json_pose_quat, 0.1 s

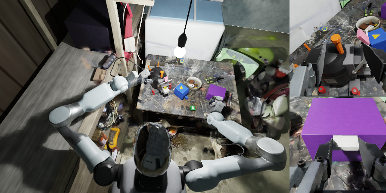R 585 -504 78, 83 -32 -45, -36 -93 0, 34. L 635 -16 283, 59 -69 -41, -80 -52 -28, 50. Camera -97 19 1188, 52 2 -85, 3 -100 -1
{"right": {"position": [0.585, -0.504, 0.078], "rotation": [0.097, 0.837, -0.154, 0.515], "gripper": 0.034}, "left": {"position": [0.635, -0.016, 0.283], "rotation": [0.148, 0.698, -0.465, 0.524], "gripper": 0.050}}

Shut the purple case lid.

{"right": {"position": [0.582, -0.504, 0.078], "rotation": [0.077, 0.843, -0.122, 0.519], "gripper": 0.023}}
